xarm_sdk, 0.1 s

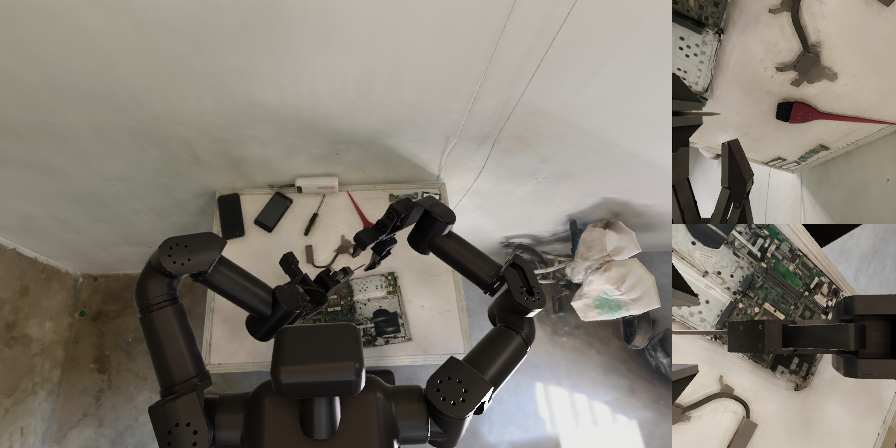R 389 -114 135, -35 46 -82, 80 60 0, 44. L 355 -67 130, 49 -65 -58, 35 -46 82, 4. Camera 47 -40 1247, 38 0 -92, -4 -100 -1
right.set_servo_cartesian([389.3, -113.9, 134.5, -179.7, -35.0, 126.5])
right.set_gripper_position(353)
left.set_servo_cartesian([355.5, -67.3, 130.2, 125.3, 0.2, 37.0])
left.set_gripper_position(35)

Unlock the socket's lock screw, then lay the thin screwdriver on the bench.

right.set_servo_cartesian([392.1, -117.3, 138.8, -179.7, -34.9, 126.4])
right.set_gripper_position(360)
left.set_servo_cartesian([355.5, -67.6, 130.6, 125.3, 0.2, 37.0])
left.set_gripper_position(0)
